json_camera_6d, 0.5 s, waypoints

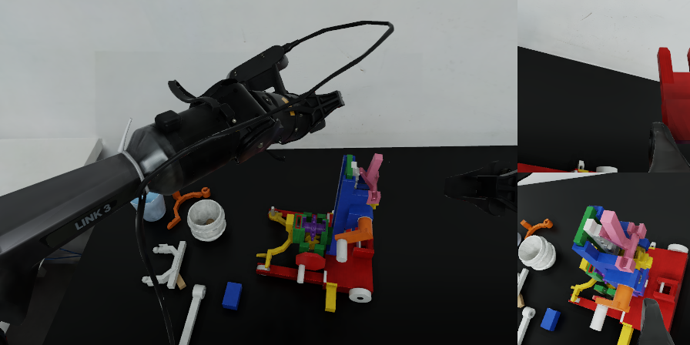R 253 18 383, -32 1 95, 94 10 32, 39. L 76 -87 500, 45 -18 88, 82 -30 -48, 25. Camera 635, -4 -68 -73
{"right": {"position": [0.253, 0.018, 0.383], "rotation": [0.092, -0.995, 0.041, 0.942, 0.100, 0.321], "gripper": 0.039}, "left": {"position": [0.076, -0.087, 0.500], "rotation": [-0.348, -0.938, -0.011, 0.822, -0.299, -0.484], "gripper": 0.025}}

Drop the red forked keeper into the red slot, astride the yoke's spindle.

{"right": {"position": [0.325, 0.067, 0.375], "rotation": [-0.065, -0.992, -0.110, 0.998, -0.065, 0.003], "gripper": 0.039}, "left": {"position": [0.050, -0.064, 0.529], "rotation": [-0.592, -0.753, 0.288, 0.701, -0.657, -0.278], "gripper": 0.000}}
